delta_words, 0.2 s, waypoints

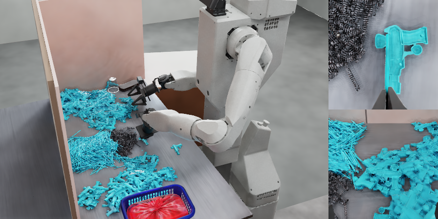R -181 1159 1795, -89 35 -29, -32 -2 95, 89. L -101 1245 1563, -19 90 38, 88 -2 48, 2. Camera 1298, 0 56 83, 100 0 0

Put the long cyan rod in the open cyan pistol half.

R up 2 L left 4 down 5 away 2 tipleft 1 close 2
